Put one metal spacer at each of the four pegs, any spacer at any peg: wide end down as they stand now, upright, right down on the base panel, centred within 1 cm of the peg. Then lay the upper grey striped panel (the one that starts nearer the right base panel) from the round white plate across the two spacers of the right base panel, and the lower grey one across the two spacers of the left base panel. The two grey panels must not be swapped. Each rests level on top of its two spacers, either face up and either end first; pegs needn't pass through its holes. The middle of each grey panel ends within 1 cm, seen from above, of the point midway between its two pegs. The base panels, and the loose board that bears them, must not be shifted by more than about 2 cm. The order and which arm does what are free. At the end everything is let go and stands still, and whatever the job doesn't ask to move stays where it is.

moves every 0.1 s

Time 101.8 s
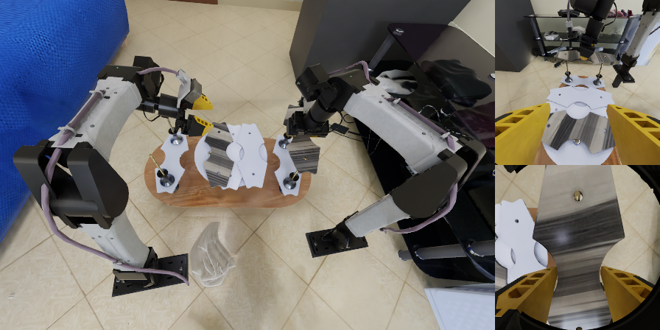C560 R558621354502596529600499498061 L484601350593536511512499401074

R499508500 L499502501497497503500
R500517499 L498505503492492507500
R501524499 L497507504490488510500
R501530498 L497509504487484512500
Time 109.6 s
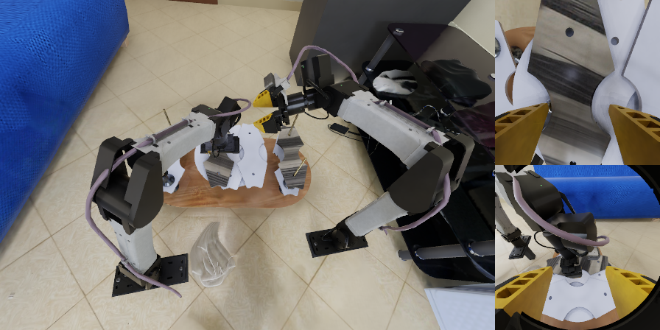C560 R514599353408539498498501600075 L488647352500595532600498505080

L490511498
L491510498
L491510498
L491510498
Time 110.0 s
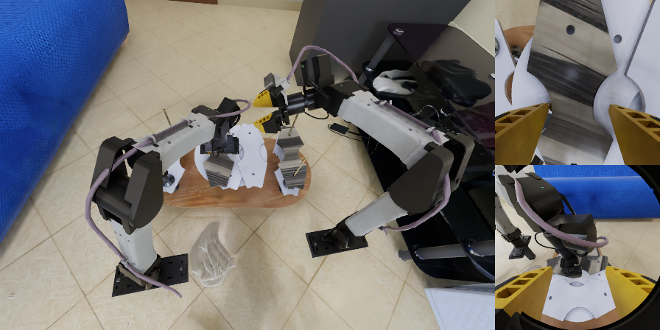C560 R514599353408539498498501600075 L487648352500595531600499505080

L492508498499500502460
L495504499500500501460
L498501500500500501460
L498501500500500501460
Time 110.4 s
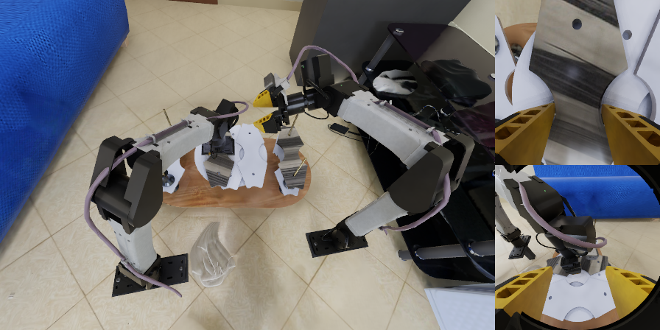C560 R514599353408539499499500600075 L486649352499595531600499505060

L499501500500500501460
L498501500
L498501500
L498497499
L498493498
L495479497
L492465497
L484446499
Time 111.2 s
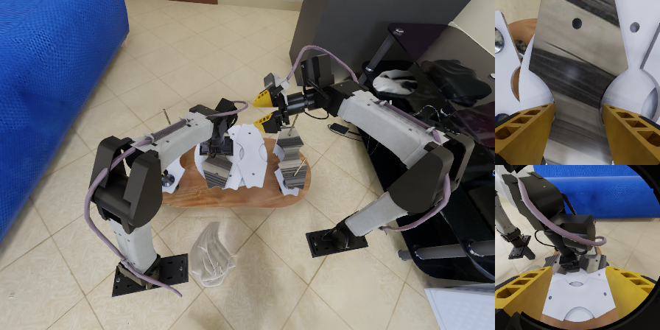C560 R514599353408539499499500600075 L485649350497596527600502505061

L479429504505500498490
L474416508508501496490
L486426510511502494490
L484426507511502494490
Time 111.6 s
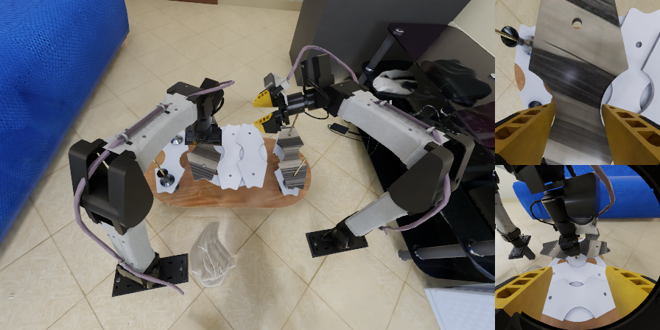C560 R514599353408539499499500600075 L474633350494597524600504506061

L477428501508503496490
L467424500508502496490
L464431503510502496490
L465441502510503496490
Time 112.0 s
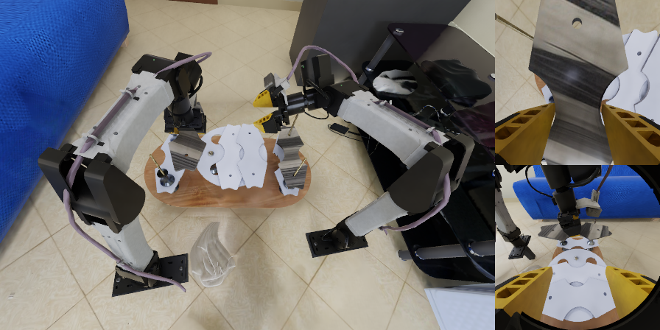C560 R514599353408539499499500600075 L461619350494597524600504507061

L468451500509504496490
L468464500507504496490
L468472501507504497490
L472476500507504497490
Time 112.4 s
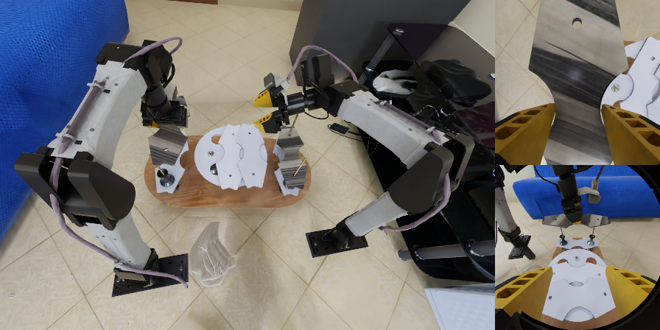C560 R514599353408539499499500600075 L448616351495597524600504508061

L483477499507504497490
L489481498507504497490
L493485498507504497490
L493487497506503497490
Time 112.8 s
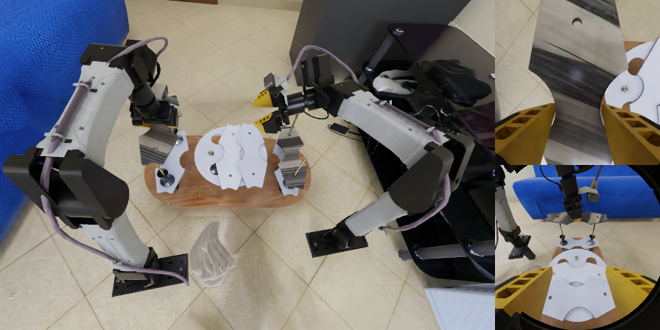C560 R514599353408539499499500600075 L442617352496597524600503506061

L493487496506502497490
L497484497506502497490
L499483497506502498490
L500482497507502498490
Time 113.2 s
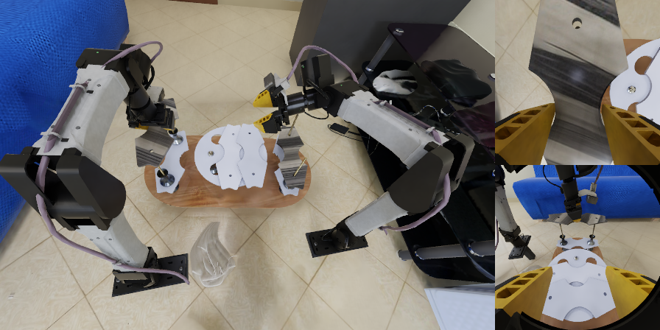C560 R514599353408539499499500600075 L439619352496597524600503505061

L499484497507502498490
L499484497507501498490
L500483497506501498490
L500482497506500498490
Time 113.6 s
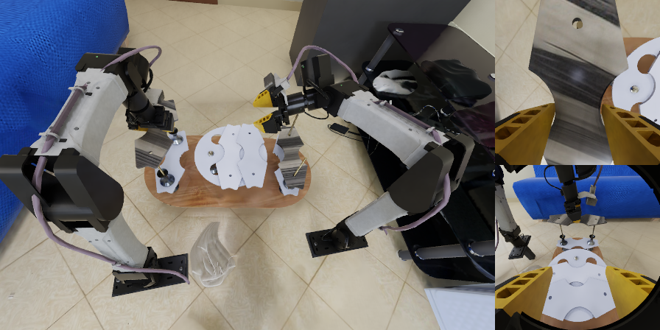C560 R514599353408539499499500600075 L438621352497597524600502503061

L500480498507500498490
L501479498507500499490
L501478498506499499490
L501478498507499499490
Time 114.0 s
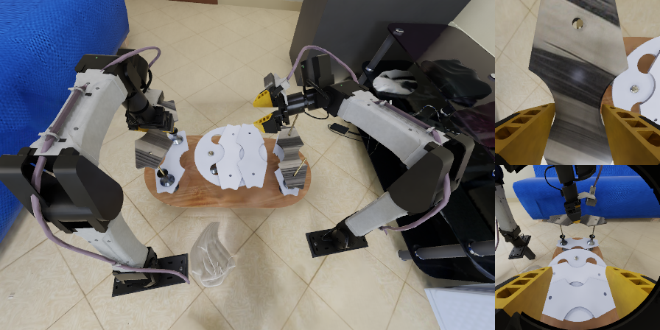C560 R514599353408539499499500600075 L438621352498597524600501503061

L501478498507499499490
L501480498506499499490
L501486500504499499490
L502495501
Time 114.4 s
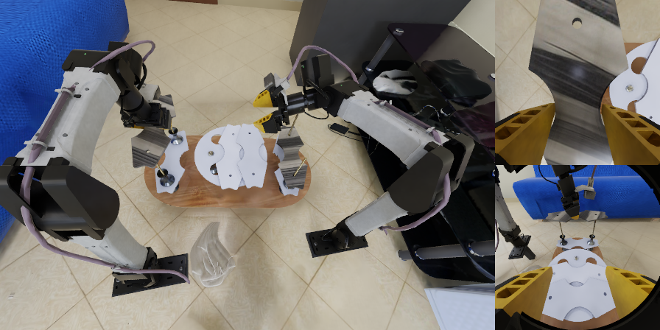C560 R514599353408539499499500600075 L438616350498596529600501503061

L502499502
L501499502
L501499502
L501499502
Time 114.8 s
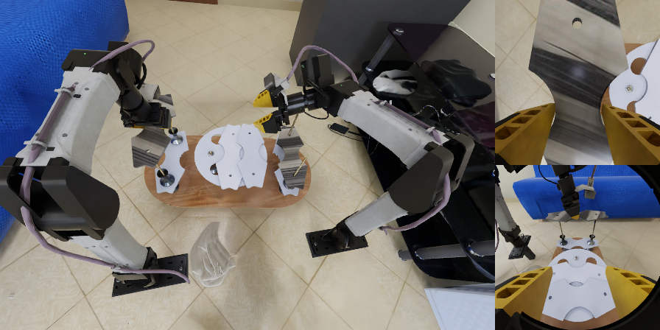C560 R514599353408539499499500600075 L437616351498595530600501504061

L501499502
hold
L501502501
L501504500
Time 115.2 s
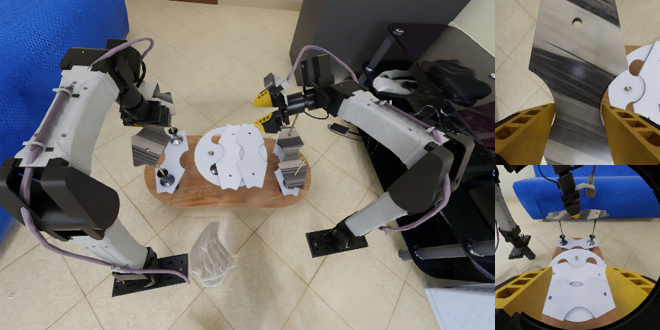C560 R514599353408539499499500600075 L438615351499595531600500504061

L501504500
L501504500
L503504499
L505505499498502500490
L510506499498503500490
L514507499497504500490
L514507498497504500490
L512508499497503500490
L504509499
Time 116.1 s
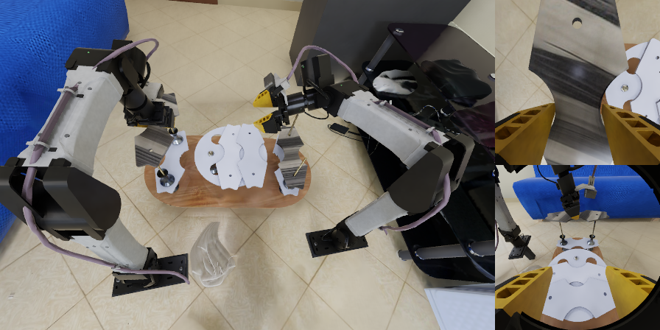C560 R514599353408539499499500600075 L440615351500595530600500502061

L498510499
L494512499
L492514499
L492517498498502501490
L493518498497502501490
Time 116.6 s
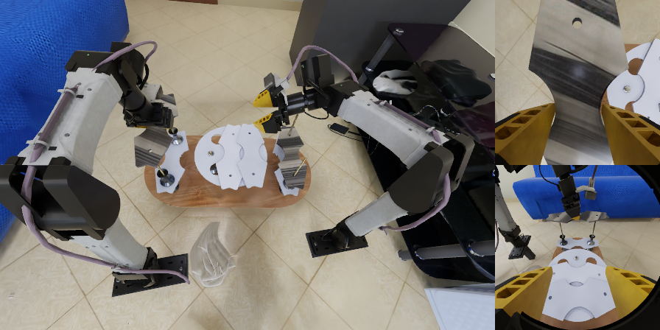C560 R514599353408539499499500600075 L439617351500595530600500502061

L496515496497502501490
L498510497
L498510498
L498508498
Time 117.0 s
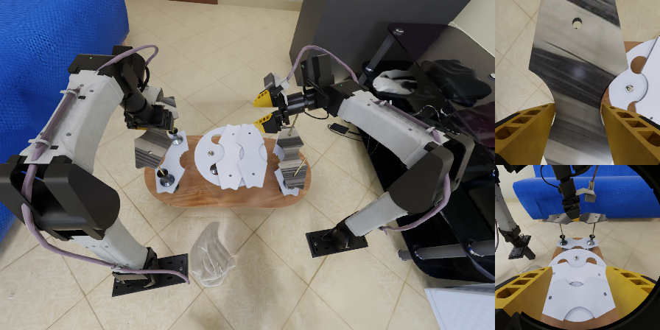C560 R514599353408539499499500600075 L439618351500596529600500502061

L498509498
L498510497
L498511497
L498511497
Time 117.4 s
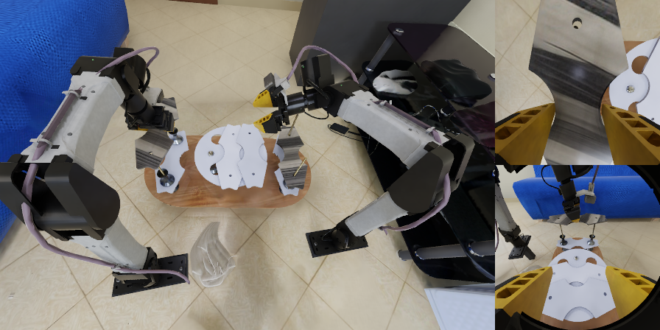C560 R514599353408539499499500600075 L439620351500596529600500502061

L498512497
L498512497
L498511497
L498512496
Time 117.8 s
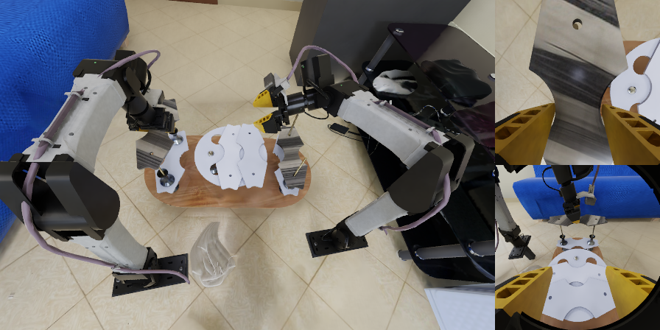C560 R514599353408539499499500600075 L439621352500596529600500502061

L498511496
L498509496
L498508496
L498508496
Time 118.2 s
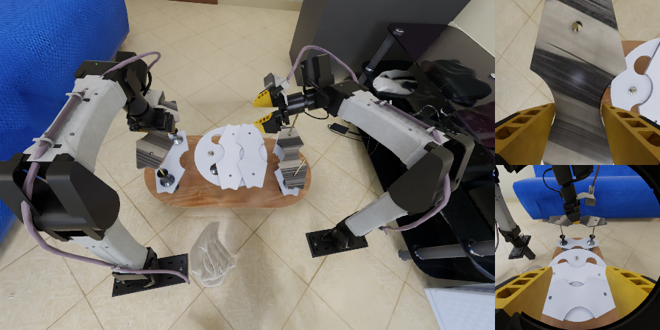C560 R514599353408539499499500600075 L439622352500596529600500502061

L498508496
L498507496
L498505496
L499502498
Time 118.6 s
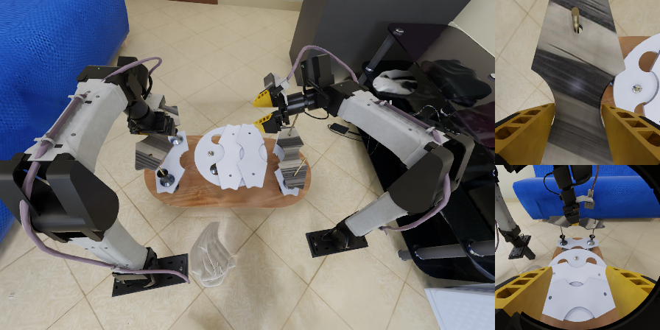C560 R514599353408539499499500600075 L438625351500596527600500500061

L500497500
L500497500
L500497500
L500497500
L500497500
L500497500
L500497501
L500497501
L500497501
L500499501
L500501501502500500490
L500506501504500500490
L500511500505500500490
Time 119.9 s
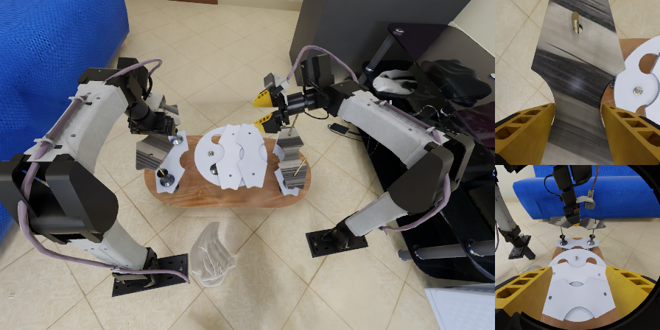C560 R514599353408539499499501600075 L438626352500595530600500500061

L500515497504500500490
L500516497504500500490
L500520497504500499490
L500523496503500499490
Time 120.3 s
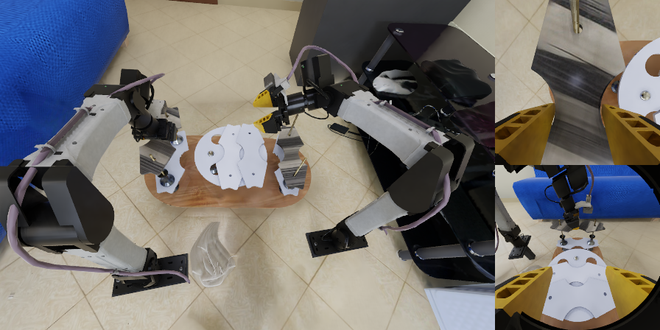C560 R514599353408539499499501600075 L438631352499593536600501500061

L501529495
L501533496
L501532496
L501530496
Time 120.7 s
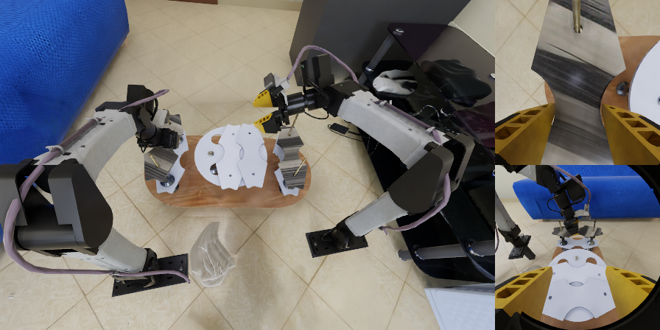C560 R514599353408539499499501600075 L438641351499593537600501500061

L501526496
L501524496
L501520497
L501517498
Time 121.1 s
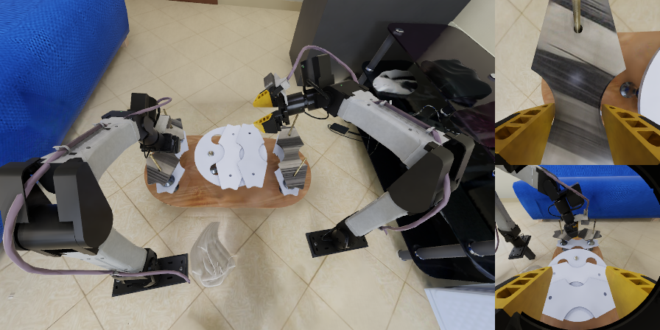C560 R514599353408539499499501600075 L438645351499593538600501500061

L501513498
L501512498
L501511498
L501511498
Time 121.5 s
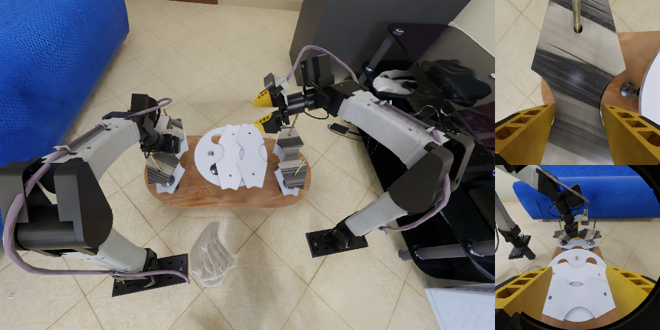C560 R514599353408539499499501600075 L438646351499593538600501500061

L501511498498500499516
L501511498498500499516
L501510498498500499515
L501509498
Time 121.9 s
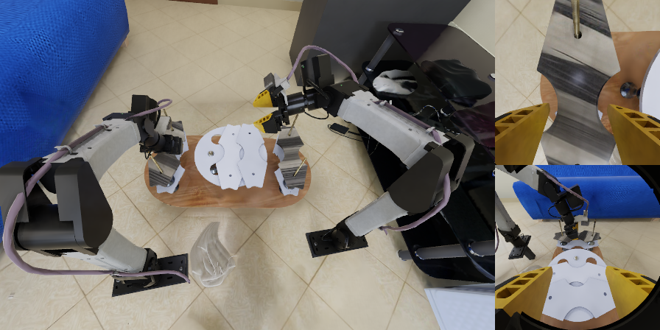C560 R514599353408539499499501600075 L438647351500593538600500500076

L501508498
L500506499
L500498499
L500491500
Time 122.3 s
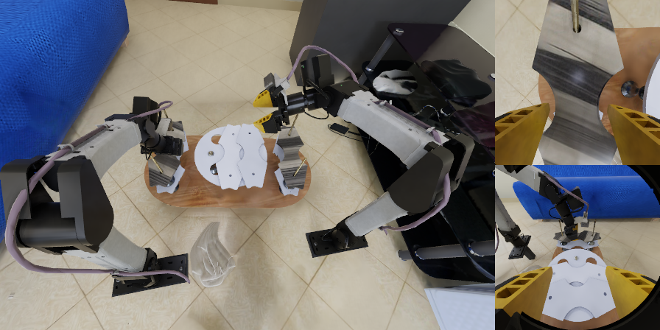C560 R514599353408539499499501600075 L438648350500593536600500500076

L500475500
L500460501
L500439502506499500500
L499426498508499501500
